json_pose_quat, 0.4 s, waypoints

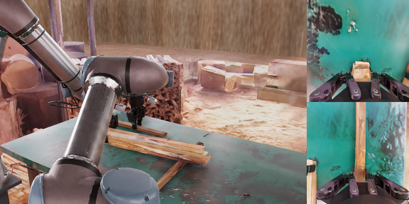R 699 201 17, -1 0 -100, 100 2 -1, 37. L 506 208 17, 2 -20 -98, 100 7 0, 55. Camera -405 -634 570, 79 53 -30, 55 -83 0
{"right": {"position": [0.699, 0.201, 0.017], "rotation": [0.001, -0.701, -0.713, 0.003], "gripper": 0.037}, "left": {"position": [0.506, 0.208, 0.017], "rotation": [0.076, 0.680, 0.726, -0.068], "gripper": 0.055}}

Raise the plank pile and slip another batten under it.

{"right": {"position": [0.700, 0.201, 0.021], "rotation": [0.001, -0.702, -0.712, 0.002], "gripper": 0.000}, "left": {"gripper": 0.014}}
